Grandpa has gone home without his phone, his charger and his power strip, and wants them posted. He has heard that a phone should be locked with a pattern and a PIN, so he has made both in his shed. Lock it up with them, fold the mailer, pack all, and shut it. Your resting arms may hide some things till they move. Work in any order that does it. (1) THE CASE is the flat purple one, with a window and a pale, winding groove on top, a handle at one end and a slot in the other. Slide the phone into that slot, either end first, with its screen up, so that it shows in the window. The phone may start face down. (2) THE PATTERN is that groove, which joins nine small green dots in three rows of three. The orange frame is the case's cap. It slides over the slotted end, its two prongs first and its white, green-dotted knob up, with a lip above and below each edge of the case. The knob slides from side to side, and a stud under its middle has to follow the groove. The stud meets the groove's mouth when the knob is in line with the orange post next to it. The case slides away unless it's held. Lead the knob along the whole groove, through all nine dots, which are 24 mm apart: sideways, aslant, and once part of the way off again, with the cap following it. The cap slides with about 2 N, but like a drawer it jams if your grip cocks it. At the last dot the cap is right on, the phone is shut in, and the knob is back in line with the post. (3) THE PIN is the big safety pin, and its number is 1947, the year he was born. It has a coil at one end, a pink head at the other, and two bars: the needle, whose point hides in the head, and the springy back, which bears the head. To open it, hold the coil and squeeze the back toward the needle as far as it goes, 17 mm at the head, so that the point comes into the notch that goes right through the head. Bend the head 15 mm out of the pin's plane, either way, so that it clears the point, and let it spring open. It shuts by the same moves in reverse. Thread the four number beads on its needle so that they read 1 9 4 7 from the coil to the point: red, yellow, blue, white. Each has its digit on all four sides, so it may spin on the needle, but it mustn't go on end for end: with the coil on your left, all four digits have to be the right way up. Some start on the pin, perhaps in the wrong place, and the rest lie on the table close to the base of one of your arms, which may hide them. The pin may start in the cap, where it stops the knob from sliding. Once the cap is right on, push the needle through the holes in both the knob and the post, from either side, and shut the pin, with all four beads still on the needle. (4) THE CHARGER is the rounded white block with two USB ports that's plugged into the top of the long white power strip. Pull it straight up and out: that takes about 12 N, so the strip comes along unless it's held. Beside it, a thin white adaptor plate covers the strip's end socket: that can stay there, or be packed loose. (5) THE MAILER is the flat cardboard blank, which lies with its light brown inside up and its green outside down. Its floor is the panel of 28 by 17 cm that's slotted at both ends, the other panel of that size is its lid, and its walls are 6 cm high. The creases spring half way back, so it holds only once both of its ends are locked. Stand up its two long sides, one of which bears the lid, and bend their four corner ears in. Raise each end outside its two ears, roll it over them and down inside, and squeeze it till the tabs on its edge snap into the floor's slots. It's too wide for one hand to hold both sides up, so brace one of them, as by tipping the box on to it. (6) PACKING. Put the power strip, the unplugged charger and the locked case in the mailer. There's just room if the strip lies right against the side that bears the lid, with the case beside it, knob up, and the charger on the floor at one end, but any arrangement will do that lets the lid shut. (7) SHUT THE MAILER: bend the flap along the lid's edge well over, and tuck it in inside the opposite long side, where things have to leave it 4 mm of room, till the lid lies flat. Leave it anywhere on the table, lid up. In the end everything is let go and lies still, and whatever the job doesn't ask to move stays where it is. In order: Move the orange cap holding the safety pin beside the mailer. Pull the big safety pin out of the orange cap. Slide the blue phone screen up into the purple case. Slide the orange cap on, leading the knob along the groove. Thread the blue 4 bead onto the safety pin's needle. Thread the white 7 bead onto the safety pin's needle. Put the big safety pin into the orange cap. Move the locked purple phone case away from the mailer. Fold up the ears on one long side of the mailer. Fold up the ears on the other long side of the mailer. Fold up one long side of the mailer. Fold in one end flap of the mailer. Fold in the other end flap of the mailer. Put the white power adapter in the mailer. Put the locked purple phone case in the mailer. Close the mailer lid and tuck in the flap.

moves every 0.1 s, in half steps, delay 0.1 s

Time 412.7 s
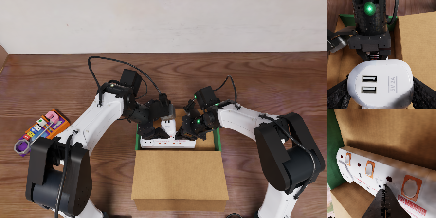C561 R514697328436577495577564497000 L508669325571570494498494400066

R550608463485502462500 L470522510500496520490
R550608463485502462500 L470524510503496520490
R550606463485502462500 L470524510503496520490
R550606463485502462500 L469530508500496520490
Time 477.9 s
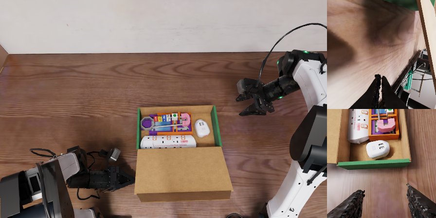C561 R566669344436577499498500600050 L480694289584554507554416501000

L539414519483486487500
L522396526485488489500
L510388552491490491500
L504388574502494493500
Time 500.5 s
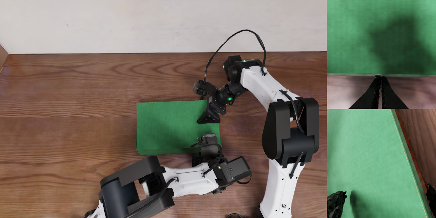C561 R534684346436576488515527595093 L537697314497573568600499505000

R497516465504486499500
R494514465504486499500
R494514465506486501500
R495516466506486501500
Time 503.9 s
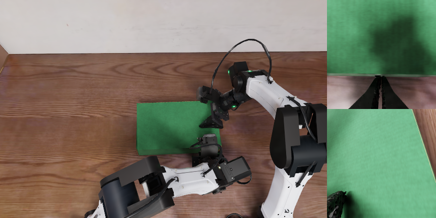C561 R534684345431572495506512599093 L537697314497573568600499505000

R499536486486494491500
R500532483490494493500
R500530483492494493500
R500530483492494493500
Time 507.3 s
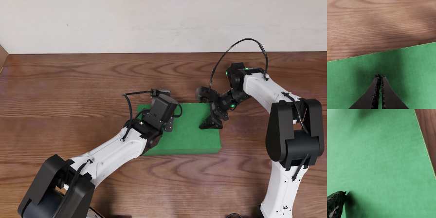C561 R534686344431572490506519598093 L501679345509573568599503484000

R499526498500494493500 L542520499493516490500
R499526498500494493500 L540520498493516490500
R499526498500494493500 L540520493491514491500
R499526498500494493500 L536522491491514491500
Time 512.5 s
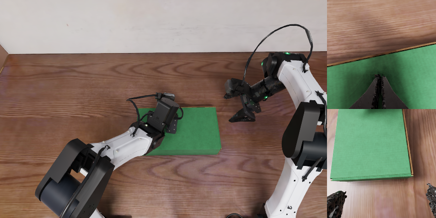C561 R559673344434575494501509600093 L506688348518572567598497478000

R536474489515498497500 L493524490495498506500
R527474490513498498500 L491526491495498506500
R526476491510498497500 L491526491495498506500
R526478491510498497500 L491528491495498506500
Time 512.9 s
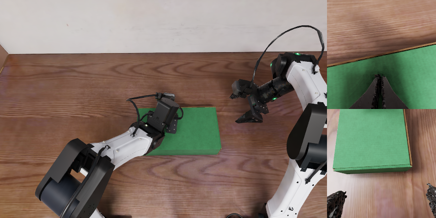C561 R563672343434575496500505600093 L506688348518572567597497478000

R527478493512498496500 L492528489495500506500
R525476494512500496500 L492528489495500506500
R520476493510500497500 L491528487493498508500
R514478495508500497500 L491528487493498508500
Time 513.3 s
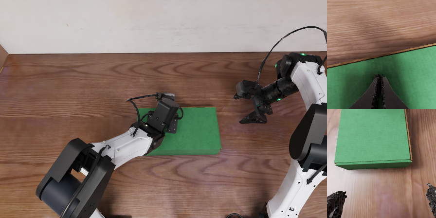C561 R566671343435576497499503600093 L506688348518571568597496478000

R511482495508500497500 L491528487493498508500
R509482496508500497500 L491528487493498508500
R509482496508502497500 L491528487493498508500
R509482499508502497500 L491528487493498508500
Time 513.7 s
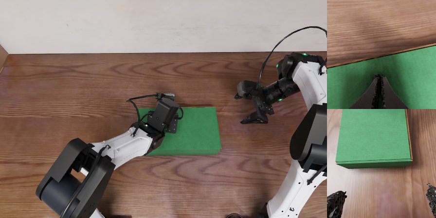C561 R566671342435576497498503600093 L506688348518571568597496478000

R509482499508502497500 L491528487493498508500
R509482499508502497500 L491528487493498508500
R509482499508502497500 L491528487493498508500
R509482499508502497500 L489528488493498508500
R509482499508502497500 L491528487493498508500
R509482499508502497500 L491528487493498508500
R508484501506502498500 L491528487493498508500
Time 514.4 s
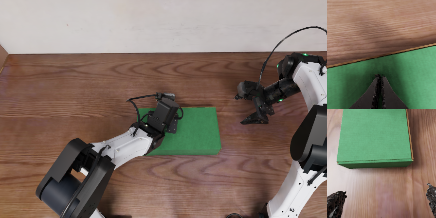C561 R567670342435576498499502600093 L506688348518571568597496478000

R506492501 L491528487493498508500
L491528487493498508500
L491528487493498508500
L491528487493498508500
L492508489494498505530
L492488489494498502530
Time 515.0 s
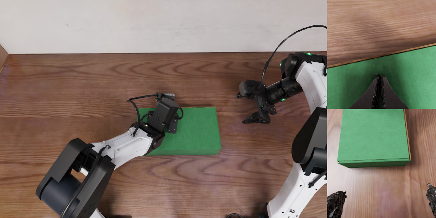C561 R567669342435576499499501600093 L507687348519571567597495477012

L480464490494498499518
L467438492498496497500
L448426496504494495500
L438414500510496493500
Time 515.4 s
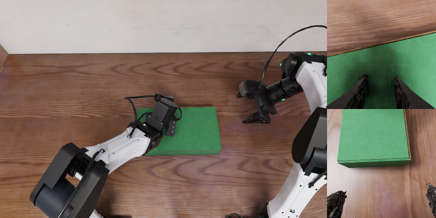C561 R567669342435576499499501600093 L503686344518577562597495477030

L436416497512498496500
L430428489509500499500
L429436485507500500500
L431438486507500500500
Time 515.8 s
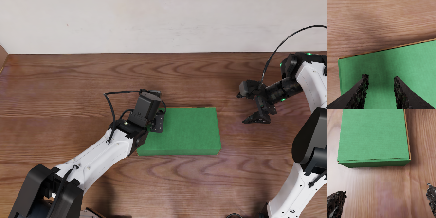C561 R567669342435576499499500600093 L492677342518575563598494479030

L432434485509502499500
L432436485507502500500
L437440484508504501500
L459450491510504500500
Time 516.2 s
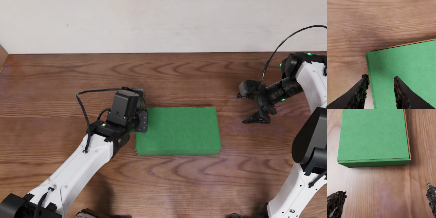C561 R567669342435576499499500600093 L480670340518575563598493480030

L467454492510504500500
L467460489506504501500
L466460490506502501500
L472454496510502500500
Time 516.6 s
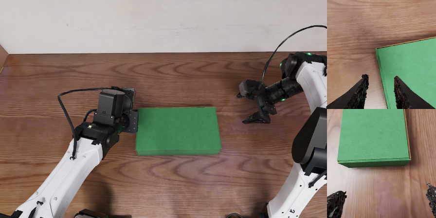C561 R567669342435576499499500600093 L475668338519576562597493479030

L477452499513502501500
L478452501511500502500
L480454500510500500500
L480454503510500500500
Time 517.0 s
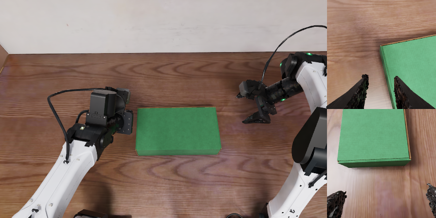C561 R567669342435576499499500600093 L472667336520577561597492478030

L481448504513500501500
L484446505514500499500
L489446508516498501500
L491448509516498501500
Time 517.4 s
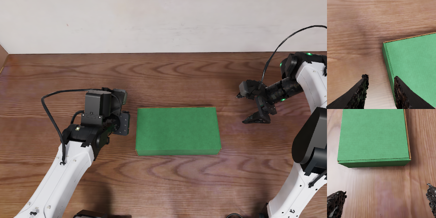C561 R567669342435576499499500600093 L470666336520576561597492478030

L494452509513498501500
L494454509513498501500
L493454510513498501500
L493454510513498501500
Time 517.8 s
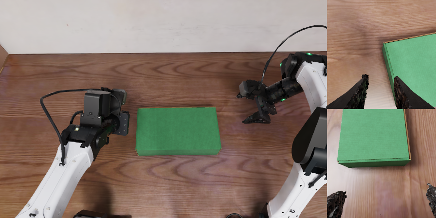C561 R567669342435576499499500600093 L470666336520576561597492478030

L493452510513498501500
L493454510513498501500
L493452510513498501500
L493452510513498501500
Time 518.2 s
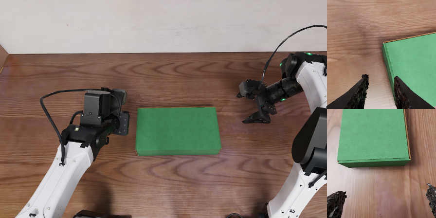C561 R567669342435576499499500600093 L470666335521577561597492478030

L493452510514498502500
L491452511514498502500
L491452511513496501500
L493452510513496501500
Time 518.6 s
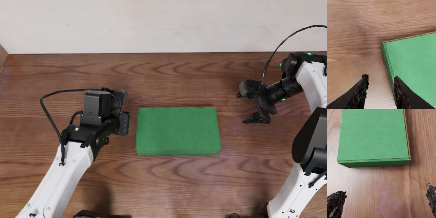C561 R567669342435576499499500600093 L470666335521577561597492477030

L493452510513496501500
L492452513514496499500
L492450513514496499500
L494452512514496499500
L492452513513496501500
L491452511513496501500
L492452513514496499500
L494452512514496499500
L493452510513496501500
L491452511513496501500
L492452513514496499500
L492452513514496499500
L491452511513496501500
L491452511513496501500
L492452513514496499500
L492452513514496499500
L494452512513496501500
L493452510513496501500
L492452513514496499500
L492452513514496499500
L494452512514496499500
done
